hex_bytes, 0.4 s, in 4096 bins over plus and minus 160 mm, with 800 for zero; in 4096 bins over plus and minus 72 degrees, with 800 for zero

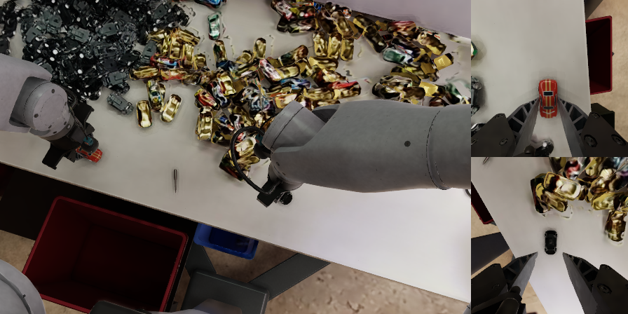R 91 766 183, 0 100 0, 65 0 76, 41. L -332 822 276, 1 100 0, -44 1 -90, 29. Camera 842, 0 95 30, 100 0 0

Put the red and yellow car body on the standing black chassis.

80080080080080080077180480280E7FC7F47FE766
